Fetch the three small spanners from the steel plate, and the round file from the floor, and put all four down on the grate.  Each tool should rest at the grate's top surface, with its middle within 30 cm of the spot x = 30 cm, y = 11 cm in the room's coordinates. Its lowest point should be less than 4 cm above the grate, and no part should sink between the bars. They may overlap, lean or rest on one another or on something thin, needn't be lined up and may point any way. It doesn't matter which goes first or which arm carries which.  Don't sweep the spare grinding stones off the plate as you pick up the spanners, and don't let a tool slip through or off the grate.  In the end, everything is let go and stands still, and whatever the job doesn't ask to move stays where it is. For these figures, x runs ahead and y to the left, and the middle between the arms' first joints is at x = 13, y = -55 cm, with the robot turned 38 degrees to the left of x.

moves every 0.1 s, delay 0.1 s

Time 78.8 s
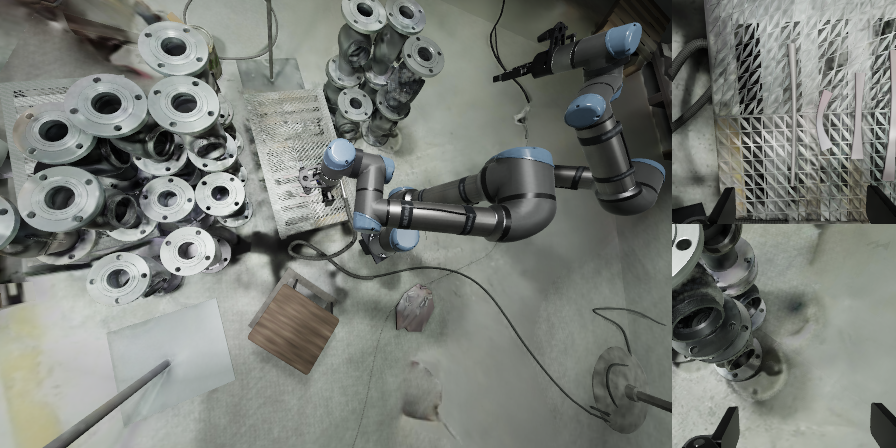C574 R697642425477588542588501547088 L532701317501600500476500597087

hold
hold
hold
hold
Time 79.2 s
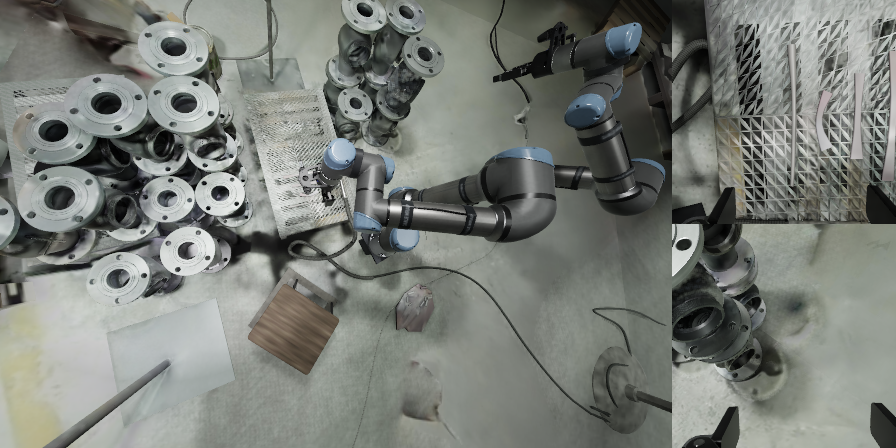C574 R697642425477588542588501547088 L532700317501600500476500597087

hold
hold
hold
hold
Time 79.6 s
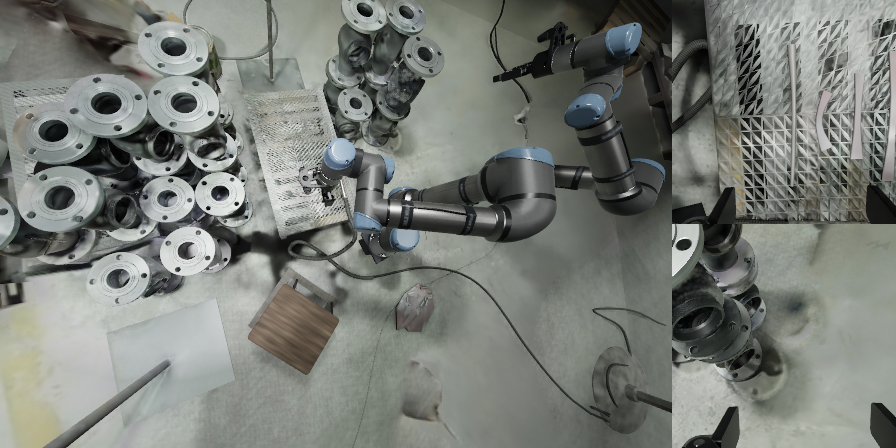C574 R697642425477588542588501547088 L532700317501600500476500597087

done
